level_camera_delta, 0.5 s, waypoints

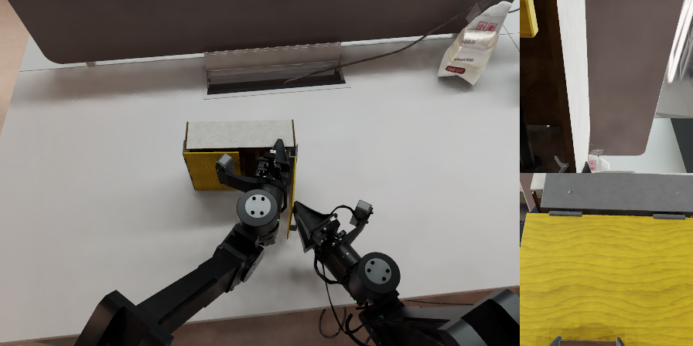R 71 639 286, -58 2 82, -1 100 -4, 26. L 34 596 402, 20 0 98, 0 -100 0, 2. Camera 756, 0 87 50, 100 0 0

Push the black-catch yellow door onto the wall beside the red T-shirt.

R502506518503501500474 L500500500499501500498
